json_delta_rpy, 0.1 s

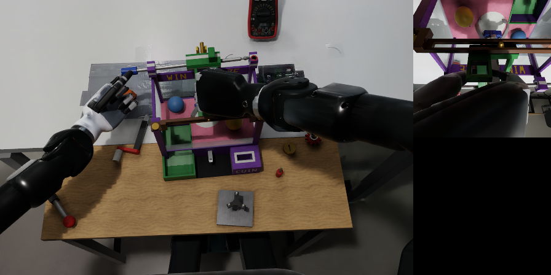R 535 -20 201, 59 2 -81, -5 100 -1, 15, tips -6 92 167, -6 133 176, -16 97 119, -34 98 119, -51 98 109. L 605 157 193, 51 -74 43, 70 8 -71, 15, tips -14 99 168, -14 141 176, 1 103 122, 22 107 121, 38 110 118. Camera 149 -7 872, 40 1 -92, -3 -100 -3

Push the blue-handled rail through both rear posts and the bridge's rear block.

{"right": {"grip": 0.00}, "left": {"position": {"x": 0.0, "y": -2.5, "z": -0.6}, "grip": 0.00}}
